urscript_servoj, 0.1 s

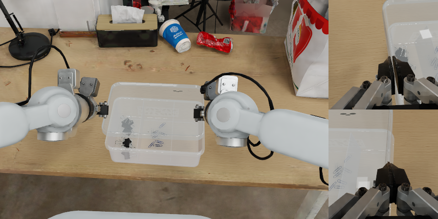R joints 42 50 -80 101 139 -12 53, 633 -115 133, 63 8 -77, 4 -100 -6, 3. L joints -49 -43 91 -102 -136 14 -39, 639 165 128, 63 -15 -76, -9 -99 12, 3. Camera 8 -15 865, 66 1 -75, 4 -100 1
servoj([0.7243, 0.8686, -1.4031, 1.7672, 2.4244, -0.2181, 0.9311]) # right
rq_move(248) # right
servoj([-0.8475, -0.7462, 1.5875, -1.7744, -2.3754, 0.2420, -0.6747]) # left
rq_move(248) # left

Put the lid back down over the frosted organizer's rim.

servoj([0.6986, 0.8496, -1.3688, 1.8301, 2.4262, -0.2109, 0.9981]) # right
rq_move(255) # right
servoj([-0.8191, -0.6989, 1.5594, -1.8336, -2.3653, 0.2528, -0.6996]) # left
rq_move(255) # left
